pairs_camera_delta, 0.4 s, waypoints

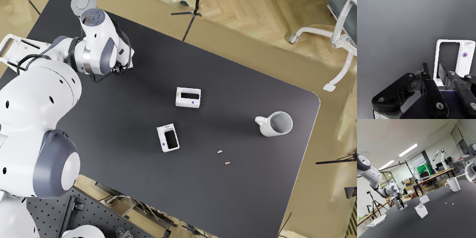R -241 -213 997, 0 21 98, -21 -96 21, 25. Camera 964, 0 -20 -98

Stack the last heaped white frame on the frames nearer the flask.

position x=+0 y=-6 z=+14 rotation rx=+1.3 ry=-0.3 rz=-0.4 grip=+1
